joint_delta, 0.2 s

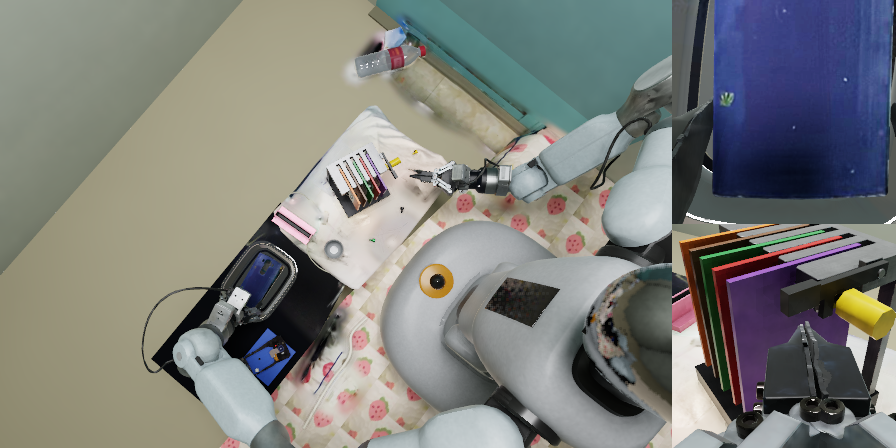R joints -39 20 -65 107 32 42 34, 343 -173 182, 83 53 -20, 54 -84 1, 0. L joints 11 -37 38 -55 -14 -2 62, 495 368 63, 7 -40 -91, -99 -16 -1, 73. Camera 347 147 1286, 7 -8 -99, -78 -63 0

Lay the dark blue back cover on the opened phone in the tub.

R498500500499500498498500 L501500498501500500499460
